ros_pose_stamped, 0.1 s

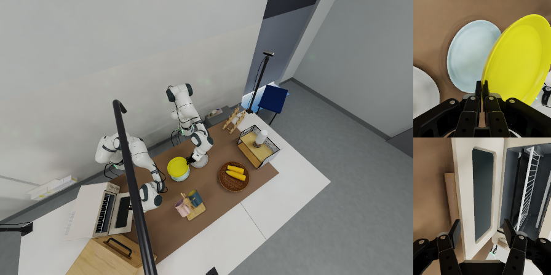R 549 -377 89, -36 -71 -60, -25 -55 80, 68. L 480 171 139, -13 -60 -79, -16 -77 62, 5. Camera 972 78 1283, -46 28 -84, 54 84 -2
right_pose: {position: {x: 0.5494, y: -0.3766, z: 0.0889}, orientation: {x: 0.874, y: -0.194, z: -0.108, w: 0.433}}
right_gripper: {position: 0.0683}
left_pose: {position: {x: 0.4802, y: 0.1711, z: 0.1393}, orientation: {x: 0.940, y: -0.099, z: -0.037, w: 0.325}}
left_gripper: {position: 0.0050}

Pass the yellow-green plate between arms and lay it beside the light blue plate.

right_pose: {position: {x: 0.5502, y: -0.3731, z: 0.0893}, orientation: {x: 0.879, y: -0.189, z: -0.103, w: 0.426}}
right_gripper: {position: 0.0684}
left_pose: {position: {x: 0.4802, y: 0.1709, z: 0.1392}, orientation: {x: 0.940, y: -0.099, z: -0.037, w: 0.325}}
left_gripper: {position: 0.0001}
